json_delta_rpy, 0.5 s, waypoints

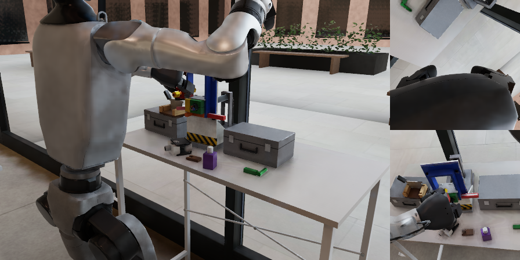R 344 -220 396, 60 9 -80, 54 69 48, 52, tips -27 55 130, -29 117 127, -56 47 56. L 292 2 199, 69 23 -68, 20 -97 -13, 29, tips 11 59 125, 9 94 130, 44 34 51. Camera -389 -638 381, 72 62 -30, 65 -76 0

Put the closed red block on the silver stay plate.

{"right": {"grip": 0.61, "thumb": {"thumb_x": 0.0, "thumb_y": 0.3, "thumb_z": 0.0}}, "left": {"position": {"x": 8.8, "y": -1.4, "z": -1.0}, "rotation": {"roll": -0.2, "pitch": -0.3, "yaw": -0.1}, "grip": 0.00, "index": {"index_x": 0.1, "index_y": 0.2, "index_z": 0.1}}}
